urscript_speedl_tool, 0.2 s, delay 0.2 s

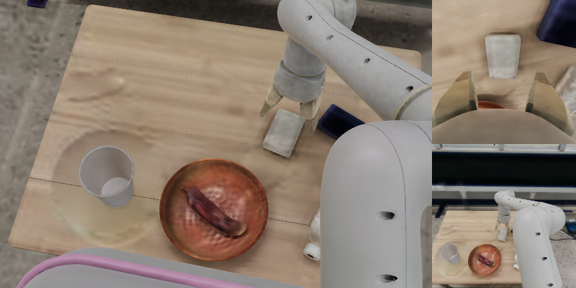R 148 998 502, -10 97 -24, 91 0 -41, 94. Camera 1068, 0 91 41, 100 0 0

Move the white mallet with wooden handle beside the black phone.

speedl(in_tool([0.023, -0.002, 0.078, 0.01, 0.01, 0.00]), a=5)
rq_move(90)
